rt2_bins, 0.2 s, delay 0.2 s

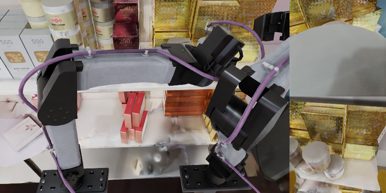R 247 -347 287, 89 16 -42, 17 -99 -1, 93. L 250 -202 178, 83 -38 -40, -43 -90 -2, 90. Camera -245 8 567, 67 -2 -75, -4 -100 0

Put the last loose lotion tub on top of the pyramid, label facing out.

0 128 128 128 128 128 128 0 130 128 130 127 127 130 53
